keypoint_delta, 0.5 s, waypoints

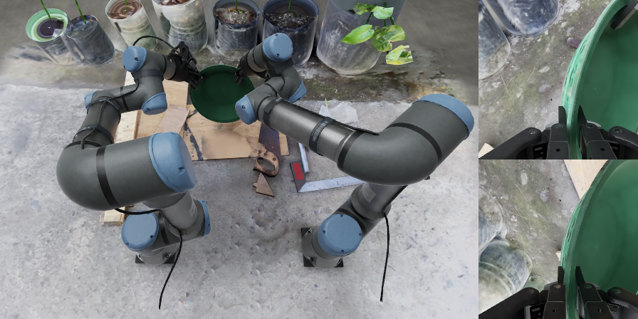R -4 784 772, -38 80 47, -38 33 -87, 9. L -135 804 771, 55 70 46, 48 19 -85, 11. Camera 1071, 1 89 46, 100 -1 0

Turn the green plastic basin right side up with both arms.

R500490520497521463504509477 L500487516495511482506520465
